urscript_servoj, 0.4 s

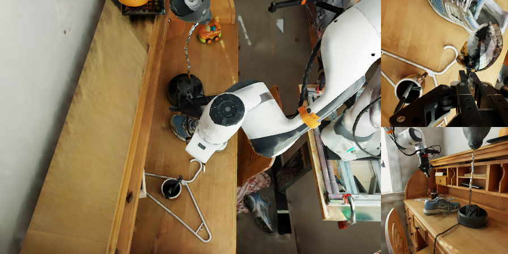R joints -23 6 40 -123 -21 129 -72, 553 119 256, 12 -19 -98, -98 -20 -8, 5. Camera 574 453 1052, 3 -44 -90, -100 -3 -2
servoj([-0.4054, 0.1099, 0.7036, -2.1391, -0.3638, 2.2537, -1.2542])
rq_move(240)

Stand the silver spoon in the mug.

servoj([0.0700, 0.4965, 0.5743, -1.7542, -1.0544, 1.9071, -0.7928])
rq_move(255)
